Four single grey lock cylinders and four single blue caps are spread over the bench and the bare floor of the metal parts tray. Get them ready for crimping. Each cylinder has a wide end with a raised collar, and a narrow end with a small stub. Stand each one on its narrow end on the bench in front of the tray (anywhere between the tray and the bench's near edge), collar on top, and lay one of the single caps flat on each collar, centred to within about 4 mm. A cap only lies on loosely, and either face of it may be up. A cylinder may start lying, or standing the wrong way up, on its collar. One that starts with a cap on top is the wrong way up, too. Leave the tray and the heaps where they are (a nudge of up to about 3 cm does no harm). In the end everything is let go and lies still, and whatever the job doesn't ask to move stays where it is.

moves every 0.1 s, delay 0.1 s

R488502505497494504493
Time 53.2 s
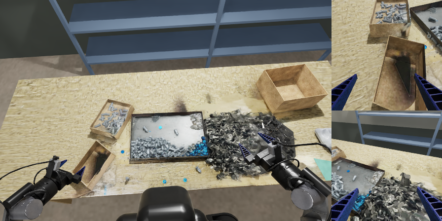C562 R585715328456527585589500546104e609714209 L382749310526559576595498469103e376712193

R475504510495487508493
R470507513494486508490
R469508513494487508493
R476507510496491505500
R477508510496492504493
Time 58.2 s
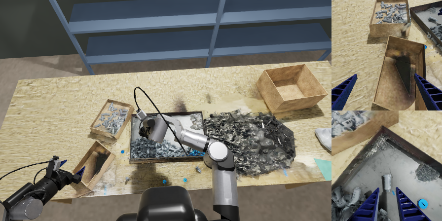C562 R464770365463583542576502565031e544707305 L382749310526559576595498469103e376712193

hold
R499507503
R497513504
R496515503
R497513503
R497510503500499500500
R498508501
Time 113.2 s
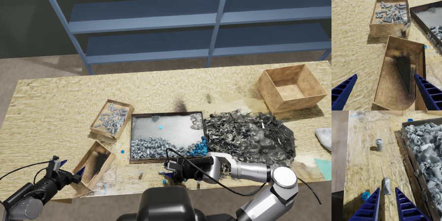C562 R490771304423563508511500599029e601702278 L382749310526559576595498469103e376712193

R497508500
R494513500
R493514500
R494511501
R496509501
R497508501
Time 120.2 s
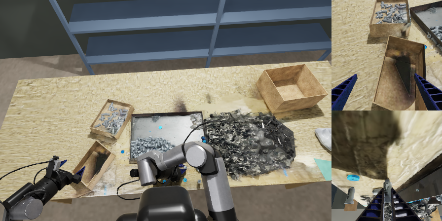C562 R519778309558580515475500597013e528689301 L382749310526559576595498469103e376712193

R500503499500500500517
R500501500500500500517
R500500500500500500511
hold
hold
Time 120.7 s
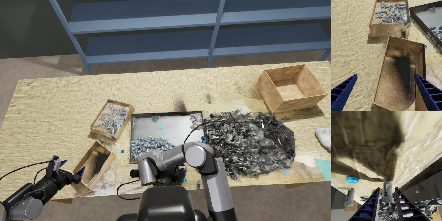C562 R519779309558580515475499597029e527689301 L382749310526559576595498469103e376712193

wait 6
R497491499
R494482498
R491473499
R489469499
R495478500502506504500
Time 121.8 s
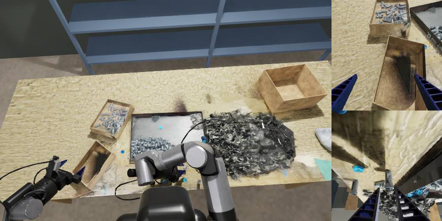C562 R516769307558580515475500597029e528685300 L382749310526559576595498469103e376712193

R503489501503513507500
R509495501503515507500
R509496500503515507500
R510497499502516507500
R511498500502516507500
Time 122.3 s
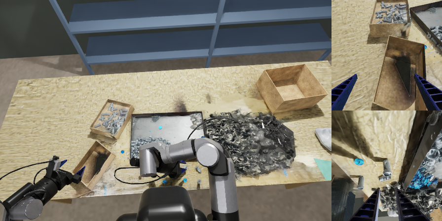C562 R519765308550586505502493600029e538680300 L382749310526559576595498469103e376712193

R512499500502516507500
R513500500501516506500
R513501500501516506500
R513502500501517506500
R514503500500517505500
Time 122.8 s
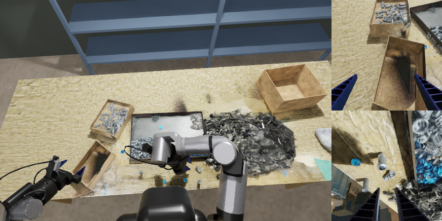C562 R525765309539592494532492594029e551679300 L382749310526559576595498469103e376712193

R514505500500517504500
R513506500500518504500
R512506500500517504500
R508504501500511502500
R506504500499509501500
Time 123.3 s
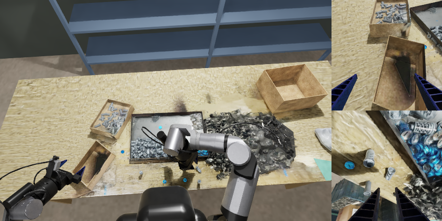C562 R532768309530594484557495582029e561680299 L382749310526559576595498469103e376712193

R506504500499510502500
R507504500499510502500
R504503500499507501500
R503503500499508501500
R504504500499510501500
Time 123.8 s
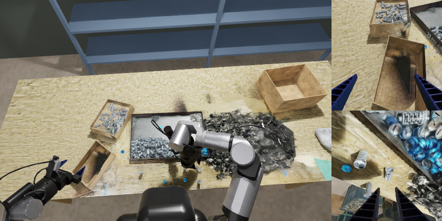C562 R533769309525594479569498573029e565682298 L382749310526559576595498469103e376712193

R505505500499510501500
R504504500499508501500
R502502500500505501500
hold
hold
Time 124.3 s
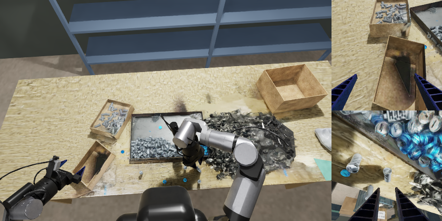C562 R535771309521595475577500564029e568683298 L382749310526559576595498469103e376712193

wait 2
R501508498
R502515498
R503516497499499499500
R502512497
R501509498
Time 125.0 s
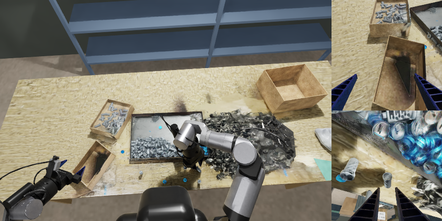C562 R536776308521594475576500565029e568685299 L382749310526559576595498469103e376712193

R501508499e503509501
R501507499e503509501
R500506499
R500505500
R500505500
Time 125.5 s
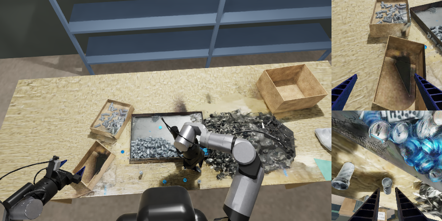C562 R536779308522594475576500565029e568688299 L382749310526559576595498469103e376712193

R500505500
R500504500500499500480
R500502500500499500480
R500501500500500500488
hold
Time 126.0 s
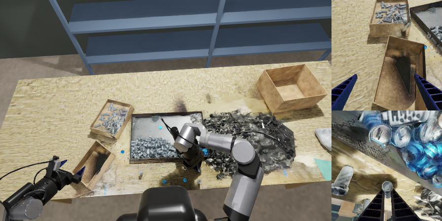C562 R536781308522594475576500565013e568688299 L382749310526559576595498469103e376712193

hold
hold
R500500500500500500506
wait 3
R500495500
R500489500
R500482500
R500478501
R493480500501496508500
R486484498501493516500
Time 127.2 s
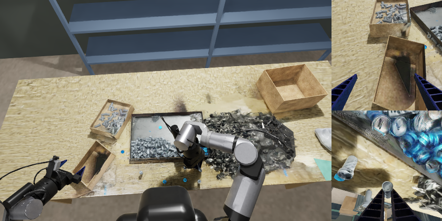C562 R535774307518595475575503566013e571686297 L382749310526559576595498469103e376712193

R481486496501493518500
R479487495502493518500
R476488495503492519500
R475488495503492518500
R474489494504492518500
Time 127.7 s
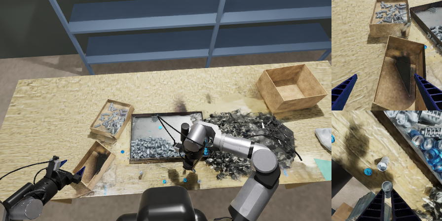C562 R524768305489597478560524576013e582684291 L382749310526559576595498469103e376712193

R473489494504493518500e519508489
R472491493505493518500e517510490
R470492494506493518500
R471494493507493517500
R471495493507493517500
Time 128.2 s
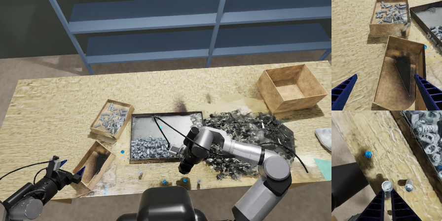C562 R509764301460590483540533585013e590687286 L382749310526559576595498469103e376712193

R471497493507493517500
R471498494508493517500
R472500494509494516500
R472501493509494516500
R473503493509494516500e509521495
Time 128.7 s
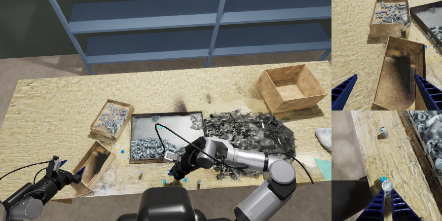C562 R493764298435576489518529594013e595693283 L382749310526559576595498469103e376712193

R474504494509495516500e508524495
R475505493510496517500
R477506494510496516500
R480509493510497515500
R482509495510498514500
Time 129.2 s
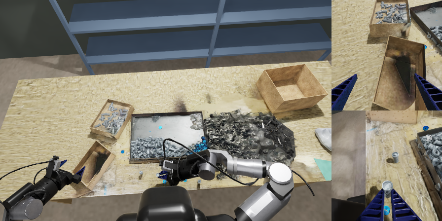C562 R480766296416554497505513599013e598704281 L382749310526559576595498469103e376712193

R489507495506498509500
R492506497505499508500
R492505500507499509500
R494506500506500508500
R495504501504500505500
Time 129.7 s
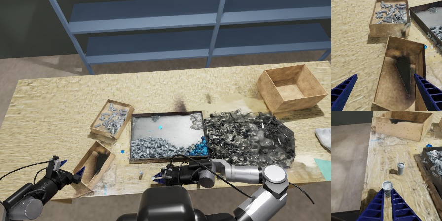C562 R475770294408539500500502600013e599713279 L382749310526559576595498469103e376712193

R498504501
R500504503
R500505503
R500506502
R500506501
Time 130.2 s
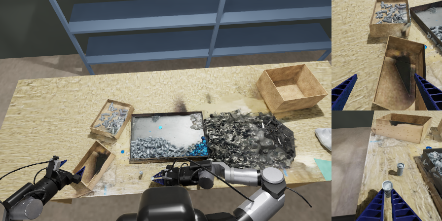C562 R474772294407537500500500600013e599717278 L382749310526559576595498469103e376712193

R501504501
R501502501
hold
hold
hold
